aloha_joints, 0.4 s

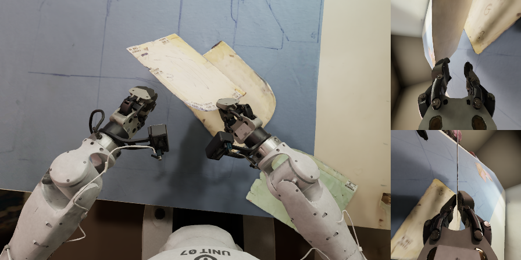R joints -96 -63 66 -119 -115 -19 7, 396 -33 155, 72 66 -21, 61 -45 65, 2. L joints 95 -49 -74 -129 123 -34 -14, 403 142 178, 73 -49 -48, -55 0 -83, 32. Camera 300 -2 865, 4 4 -100, 0 -100 -4
[1.654, -0.861, -1.297, -2.257, 2.148, -0.596, -0.252, 0.27, -1.667, -1.100, 1.155, -2.077, -2.000, -0.333, 0.127, 0.02]

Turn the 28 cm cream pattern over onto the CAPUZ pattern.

[1.526, -1.097, -1.257, -2.118, 1.995, -0.665, -0.387, 0.07, -1.787, -1.230, 1.334, -2.063, -1.495, -0.405, 0.163, 0.00]
